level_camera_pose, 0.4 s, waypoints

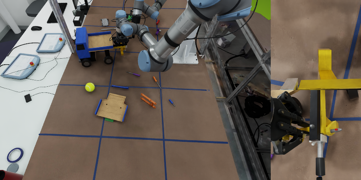R -20 874 1190, -17 83 -52, -16 50 85, 0. L -125 921 1103, -7 100 4, -98 -6 -18, 20. Camera 998, 0 82 57, 100 0 0
R495718548483583448484550585000 L469730526493600504402494482020

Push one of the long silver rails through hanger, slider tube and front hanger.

L469730526493600504402494482000
